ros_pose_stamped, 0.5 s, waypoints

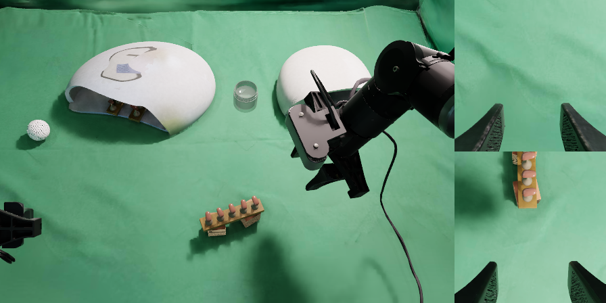R 290 -135 129, -6 39 -92, 95 30 6, 50. L 207 282 155, 50 -1 -87, -2 -100 0, 41. Camera -1 -13 681, 50 0 -86, -1 -100 0
right_pose: {position: {x: 0.2895, y: -0.1352, z: 0.1290}, orientation: {x: -0.575, y: -0.793, z: -0.140, w: 0.141}}
right_gripper: {position: 0.0499}
left_pose: {position: {x: 0.2071, y: 0.2824, z: 0.1552}, orientation: {x: 0.966, y: -0.010, z: 0.260, w: 0.001}}
left_gripper: {position: 0.0414}

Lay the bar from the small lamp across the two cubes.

finished: true
